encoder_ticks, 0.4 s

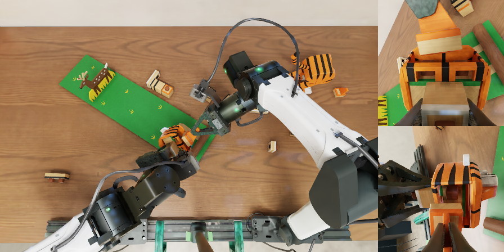R joints 25 105 82 -67 -59 -32, 252 12 202, -33 78 -53, 66 -21 -72, 5. L joints -59 47 30 -26 -29 23, 204 81 174, 75 -28 -60, -65 -47 -59, 31. Camera 65 33 784, 33 -1 -95, -1 -100 0
2332,3245,2977,1288,1381,1685,5,1379,2583,2387,1753,1721,2315,31

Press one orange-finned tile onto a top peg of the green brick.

2334,3248,2968,1341,1372,1693,0,1383,2584,2380,1743,1701,2315,0
